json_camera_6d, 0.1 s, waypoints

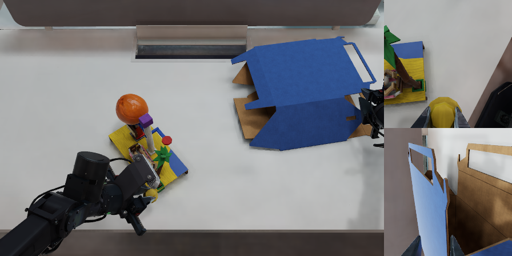R 458 -86 954, -15 -54 83, 7 83 56, 27. L -96 146 781, 60 6 80, 53 72 -45, 23. Camera 867, -1 -53 -85
{"right": {"position": [0.458, -0.086, 0.954], "rotation": [0.986, -0.141, 0.085, 0.070, 0.829, 0.555], "gripper": 0.027}, "left": {"position": [-0.096, 0.146, 0.781], "rotation": [0.607, -0.689, -0.396, 0.526, 0.722, -0.450], "gripper": 0.023}}

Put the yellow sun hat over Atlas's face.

{"right": {"position": [0.458, -0.086, 0.955], "rotation": [0.985, -0.149, 0.086, 0.076, 0.827, 0.557], "gripper": 0.028}, "left": {"position": [-0.105, 0.143, 0.780], "rotation": [0.596, -0.691, -0.409, 0.523, 0.721, -0.456], "gripper": 0.018}}
